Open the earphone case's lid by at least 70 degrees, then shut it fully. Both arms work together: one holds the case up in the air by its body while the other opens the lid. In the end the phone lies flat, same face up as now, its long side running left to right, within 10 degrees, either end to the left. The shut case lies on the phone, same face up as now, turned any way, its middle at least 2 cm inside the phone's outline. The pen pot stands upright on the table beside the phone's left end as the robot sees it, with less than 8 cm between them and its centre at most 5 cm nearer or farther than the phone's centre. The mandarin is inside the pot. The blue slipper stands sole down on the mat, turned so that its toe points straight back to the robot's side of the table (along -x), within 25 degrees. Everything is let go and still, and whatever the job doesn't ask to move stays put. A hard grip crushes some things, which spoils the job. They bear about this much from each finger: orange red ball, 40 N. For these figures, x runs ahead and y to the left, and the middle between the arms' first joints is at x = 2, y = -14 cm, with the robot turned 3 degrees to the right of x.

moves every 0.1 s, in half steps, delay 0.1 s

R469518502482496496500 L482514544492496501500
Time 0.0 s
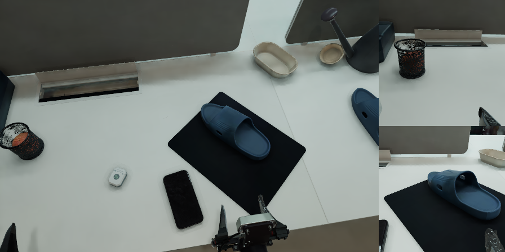C561 R536654284487516598599500514088 L391653269500513599600496500087

R437536502467492492500 L465526586484492500500
R425540503461492489500 L456512611492490501500
R431534505461496491500 L457486622501490504500
R431532507461496493500 L454490623499490506500
R427532507463494493500 L453506619491490505500
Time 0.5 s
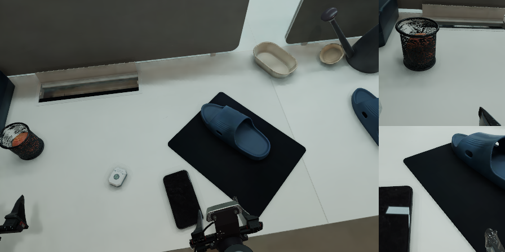C561 R519665284480549585597496525088 L382663292494532594600496508087

R425538505461492493500 L451518615487488504500
R423540503459492493500 L452524613486488502500
R432538500462492495500 L459524590486490502500
R440534499466492498500 L468520567488492502500
R466520498478496499500 L482512532492494501500
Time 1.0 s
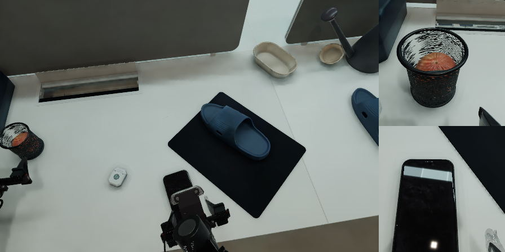C561 R503674285479572567594497533088 L374668315487541590599499515087

R486506496490500501500 L491504509
L496498500
L496496501
L496494501
L496494501
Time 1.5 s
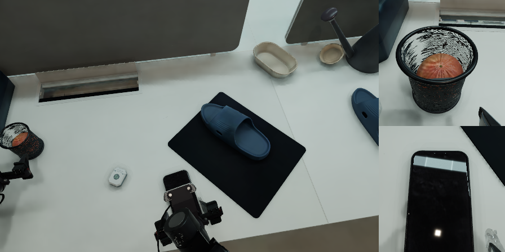C561 R500675284479576561594499533088 L372670317486544589599499516087

L496496501
L498496502
hold
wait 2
R501512508 L502502518
R502524516 L503508537
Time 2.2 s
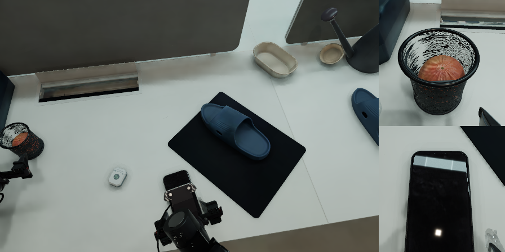C561 R500676285479576561594499533088 L372669319485544589599500517087

R501530520 L504516547
R500530520 L504520547
R495528522 L498520548
R493528521 L494520548
R491528523 L493520541
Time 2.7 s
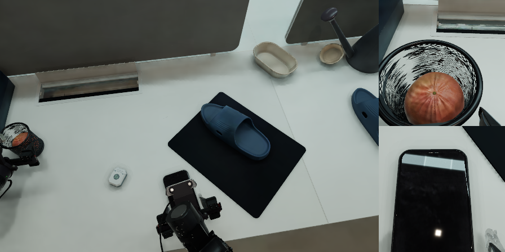C561 R500683289480577561595499532088 L372673330485544588599500517087

R491528523 L493516537
R494520517 L495512526
R494510513 L498508516
R495504507 L499504508
R498500504 L500502504
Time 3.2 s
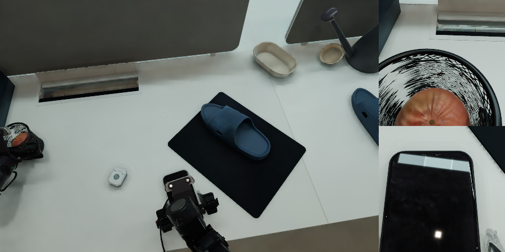C561 R499687293480577561595499532088 L371676335485544588599500517087

hold
hold
R498500502502496500460 L500502502502500500460
R498500502502496500460 L500502502502500500460
R498500500502498500460 L500500502500500500460
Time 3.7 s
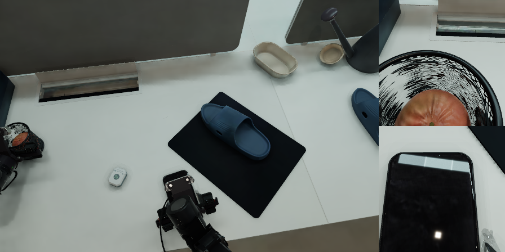C561 R499687293479576561594499533081 L371676336485544589599500517081

R500500500502500500460 L500500500500500500460
R500500502500500500460 L500502500500500500460
R500486500 L500488500
R500472500 L502474500
R489438511500488500490 L520458499500504500490
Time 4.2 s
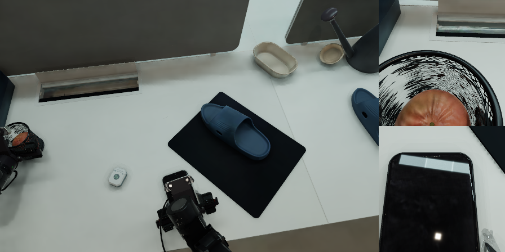C561 R500686292479577560594499534081 L371676335485545588599500517081

R476408527504476502490 L540442501502508500490
R451418550506458503490 L560444503506514501490
R434448562502444500490 L570458505506516501490
R421478567500430500490 L572474501506518501490
R417486568502422500490 L575482499504518500490
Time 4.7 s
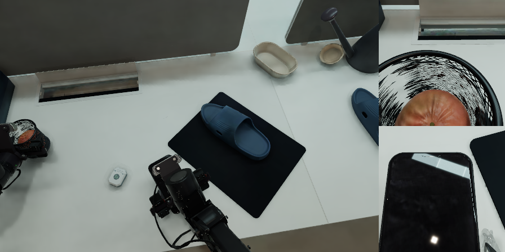C561 R489674304461578550579501562081 L383670334492546588600500508081

R414486572504418502490 L574480501506518501490
R413484570503416504490 L574478501506518499490
R413484566501416504490 L574478501506520499490
R416486560501416504490 L574478501508520499490
R419494554500420504490 L574480501508518501490
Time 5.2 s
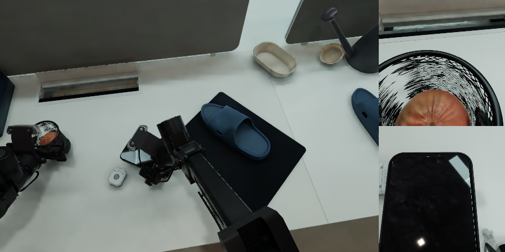C561 R469673324440577518529500596082 L400670333505547588600499495081

R421500549497424506490 L576482501508518501490
R438534531495436505490 L570494503508516501490
R456560513493448505490 L564508504508514499490
R479556493491468505490 L539516507506508499490
R490534483493484505490 L517516506508504499490
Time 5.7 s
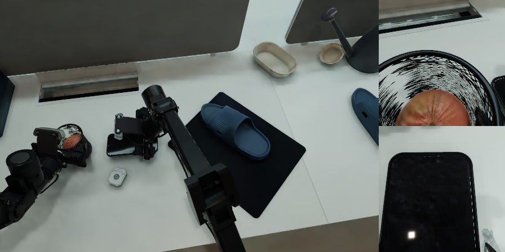C561 R457687335439578491487501599082 L416675332516547587598499482081

R490500485495494509490 L503506506508502499490
R489500489495496507490 L501500506508500501490
R494500487495498505490
R494498487496498503490
R494498487496498501490
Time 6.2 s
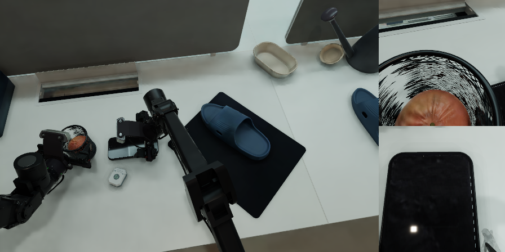C561 R457687335436576490485500599082 L416676333516544588598500482081

R494498487
R496498487
R494498487
R495500489
R499500492
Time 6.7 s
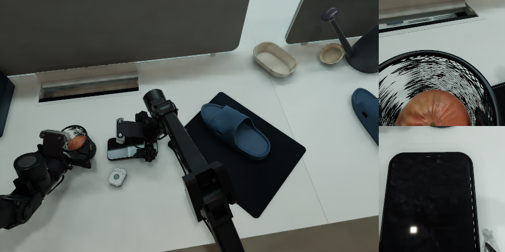C561 R456687335436576490484500599082 L416676333516544588598500482081

R501498494
R500500496
hold
hold
hold
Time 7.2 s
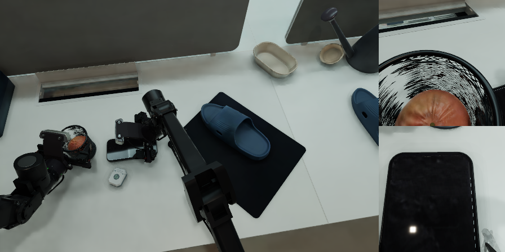C561 R456687334436576489484501599082 L416676333516544589598500482081

hold
hold
R502498500498500502514 L500498500500500500514
R502498500498500502507 L500498498500500500508
R518480502498500502506 L497492477500500500507
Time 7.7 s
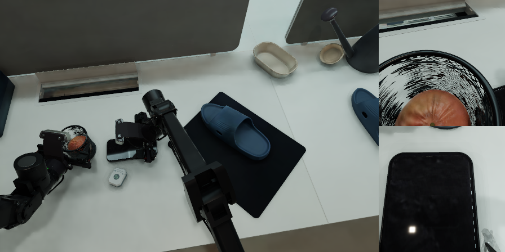C561 R456687333436575487484503599086 L416676333516543589598500483086

R535462508 L494486455
R555448513495520489500 L491482444
R568436519489538478500 L491482444
R572444521484556468500 L494486451498502500500
R576464520480566463500 L496490455496502500500
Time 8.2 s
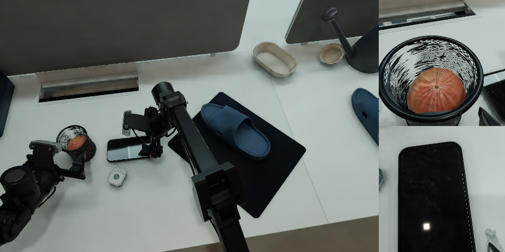C561 R467677335441580491503513599087 L414671322515543589599500483087

R582478518480572463500 L501496462490504503500
R586484521482574464500 L504504464483504504500
R588484523488578466500 L508508469481504504500
R588484523492578469500 L510510471481504504500
R586480525496580471500 L513510473483504504500
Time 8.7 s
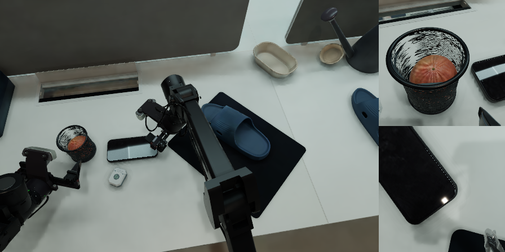C561 R484674337463593504558520579087 L414669315516550585598501481087

R585480527499580474500 L517508476483504504500
R588480525503582476500 L521508478483504504500
R587478527507582477500 L523510479483504506500
R589476529513584479500 L533514478477506507500
R589478527517584480500 L541516479473506507500
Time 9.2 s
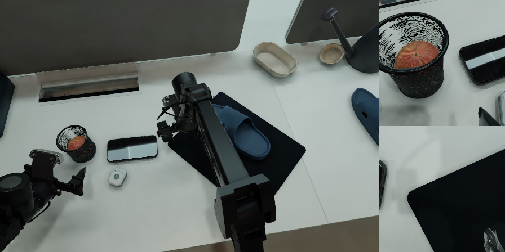C561 R502671339486598517595508530087 L420670311517559579597503477087

R590476525520584482500 L547518476469506506500
R589474527522582483500 L550524474467506508500
R591472527528582485500 L552528470465508510500
R591472527530582486500 L552526470465508510500
R591470527536582488500 L550526470465508510500
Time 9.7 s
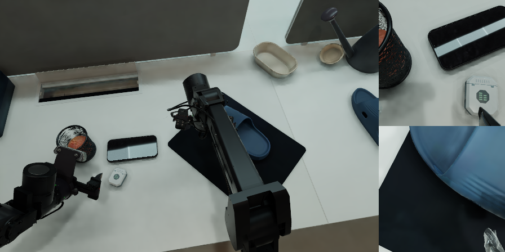C561 R520668341511595530595499470087 L433671307519575564595503469087

R592470526540580489500 L550524468465508510500
R578472522535564490500 L548524468465508510500
R564472522531550492500 L548524468465508510500
R540476517521528493500 L528520473473504507500
R525480513515514492500 L509514479483500504500
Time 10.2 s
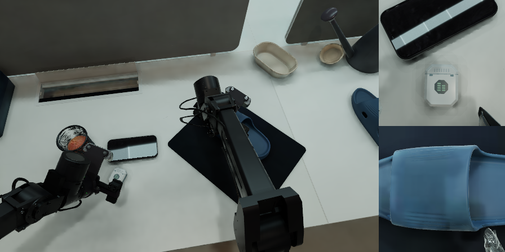C561 R532666343527589537575504434087 L445674303518586547593501462087

R517482510509508491500 L498510486492498501500
R517482510509506491500 L495508491
R517482508507504491500 L497508492
R517484508507504491500 L497506492
R511486507507502495500 L497506492
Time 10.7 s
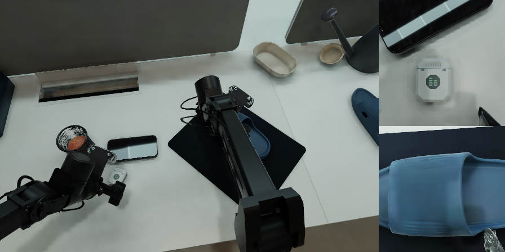C561 R534665344531587539573505431087 L445675302517588544593500463087

R507490505 L499504494
R504496502 L499502496
hold
hold
hold
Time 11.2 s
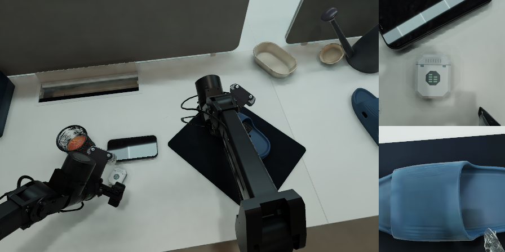C561 R534664345532586541572506431087 L445676301517589543593500463087

hold
R506510515494500499500 L503512506500500500471
R512520532488498499500 L505524511500500500471
R516536536482496498500 L508532515500500500482
R515546528478496499500 L510528517
R509550523484496502500 L510528519
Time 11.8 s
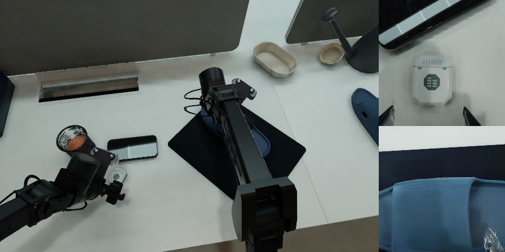C561 R538667352533587535572500431087 L446681302516590541593500463059

R506552519490496503500 L510526519
R506548515496498503500 L509526521
R504542517 L509526521
R503532510 L508518517
R503530504 L506510513
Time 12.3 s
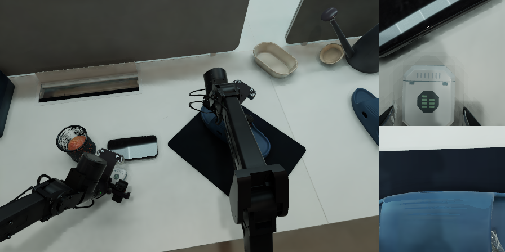C561 R540675356532588533573499432087 L447688305516590541593500463059

R500520500 L507500511
R500514498 L505498509
R498512498 L503496506
R498510498 L503496506
R498510498 L503496506
R498510498 L503496506
